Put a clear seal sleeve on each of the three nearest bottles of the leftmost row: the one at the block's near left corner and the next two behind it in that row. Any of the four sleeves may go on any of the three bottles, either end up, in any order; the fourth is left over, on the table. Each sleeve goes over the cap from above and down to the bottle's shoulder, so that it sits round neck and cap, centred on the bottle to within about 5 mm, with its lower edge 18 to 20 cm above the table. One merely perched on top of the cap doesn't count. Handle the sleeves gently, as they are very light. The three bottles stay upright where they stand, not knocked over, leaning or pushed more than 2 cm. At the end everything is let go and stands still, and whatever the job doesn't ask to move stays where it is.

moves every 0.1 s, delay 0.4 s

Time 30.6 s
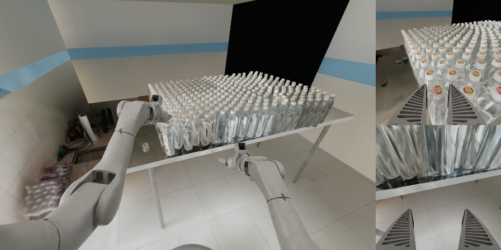C533 R560663409500566575600500500119e551600262 L467613447513553584599500485051e435580300 E500533

L501502499
L500502499
hold
hold
hold
hold
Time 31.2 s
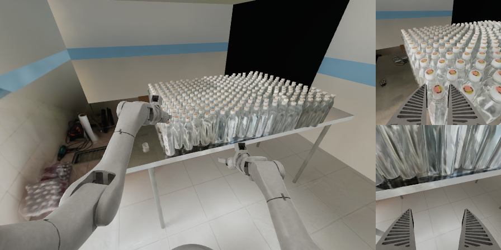C533 R560663409500566575600500500119e551600262 L467614446513553584599499485051e435580300 E500533

L500493498
L499485497
L491469493
L482457489
L466462483503499501500
L455471478505498500500
L446491473504496500500
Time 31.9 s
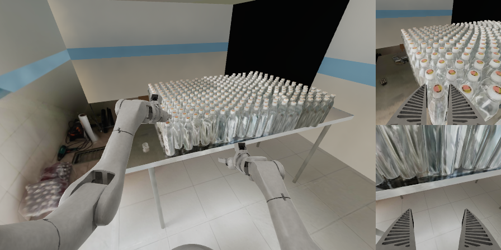C533 R560663409500566575600500500119e551600262 L466611445514554583599498485051e434581299 E500533

L443503471503494501500
L444516471500491501500
L446523472499490500500
L448530474497488500500
L449534476495487501500
